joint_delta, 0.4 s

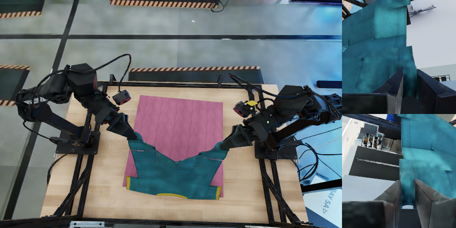R joints 19 74 101 -40 -10 72, -147 -114 508, -46 86 -22, 33 -6 -94, 12. L joints -5 72 102 -43 31 -67, -125 131 508, -60 -77 -22, -34 -1 94, 12. Camera -304 27 1034, 43 0 -90, 2 -100 0

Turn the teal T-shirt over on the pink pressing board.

R449484484483459456488 L557501496475546562488
